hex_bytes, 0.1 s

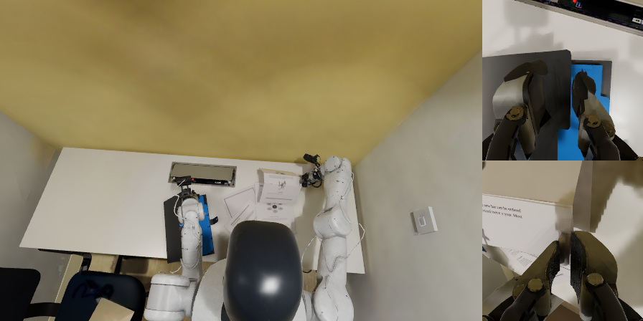R 331 1228 455, -49 87 2, 87 49 -4, 8. L -261 1200 383, -23 76 61, 97 12 22, 20. Camera 1362, 0 90 43, 100 0 0

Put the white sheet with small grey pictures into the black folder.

7E07918378768067F4FC3800800800800800800DBB
